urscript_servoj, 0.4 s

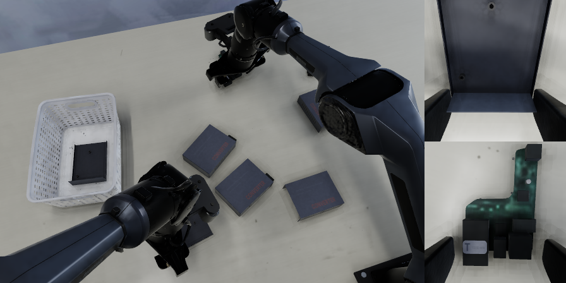R joints 16 146 -124 3 59 -3, 540 -155 20, 24 8 -97, 30 -95 0, 76. L joints -51 109 -60 3 54 24, 196 85 22, -5 15 -99, -97 -25 1, 69. Camera 66 21 620, 45 -12 -88, -25 -97 0
servoj([0.2861, 2.5473, -2.1581, 0.0537, 1.0326, -0.0610]) # right
rq_move(61) # right
servoj([-0.8969, 1.9054, -1.0502, 0.0448, 0.9477, 0.4173]) # left
rq_move(79) # left

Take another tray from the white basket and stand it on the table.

servoj([0.2861, 2.5473, -2.1581, 0.0552, 1.0326, -0.0610]) # right
servoj([-0.8932, 1.9077, -1.0398, 0.0442, 0.9333, 0.4124]) # left
rq_move(36) # left
